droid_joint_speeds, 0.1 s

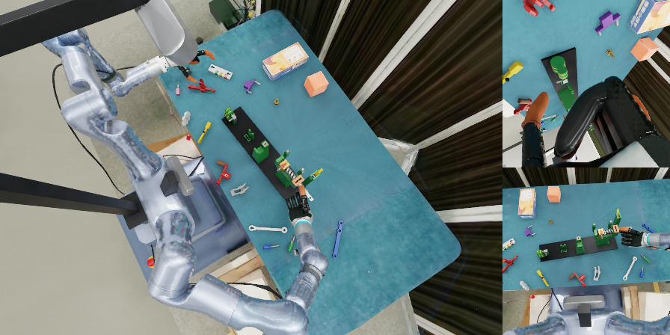R joints 41 -61 21 -78 1 -29 -306, 427 -188 159, 76 61 21, 23 4 -97, 18, tips -35 95 111, -58 112 138, -43 77 79, -57 76 66, -73 78 56. L joints -5 -63 -4 -100 85 86 1, 331 386 200, 46 -63 -63, 87 16 47, 101, tips 20 67 139, 30 160 140, 30 83 80, 44 81 69, 59 84 56. Camera 197 -224 1051, 12 20 -97, 87 -50 0

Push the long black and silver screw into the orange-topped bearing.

[0.00, -0.01, 0.00, -0.02, 0.00, 0.02, 0.00, 1.00, 0.000, 0.000, 0.000, 0.000, 0.000, 0.000, 0.000, 0.000, 0.000, 0.000, 0.000, 0.000, 0.000, 0.000, 0.000, 0.00, 0.00, 0.00, 0.00, 0.00, 0.00, 0.00, 0.00, 0.000, 0.000, 0.000, 0.000, 0.000, 0.000, 0.000, 0.000, 0.000, 0.000, 0.000, 0.000, 0.000, 0.000, 0.000]
